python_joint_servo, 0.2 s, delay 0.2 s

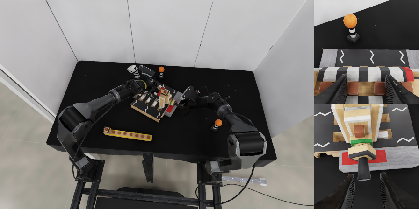R joints 6 85 -47 50 40 -86, 314 -159 111, 35 55 -76, 84 -54 0, 32. L joints -42 101 -79 20 28 -26, 400 6 167, 62 -35 -70, -49 -87 1, 45. Camera -158 -24 922, 50 0 -87, 3 -100 2
right.servo_j([0.100, 1.487, -0.826, 0.881, 0.694, -1.506])
right.gripper.move(0.032)
left.servo_j([-0.734, 1.767, -1.384, 0.352, 0.483, -0.447])
left.gripper.move(0.045)

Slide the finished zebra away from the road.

right.servo_j([0.096, 1.472, -0.830, 0.849, 0.731, -1.493])
left.gripper.move(0.000)
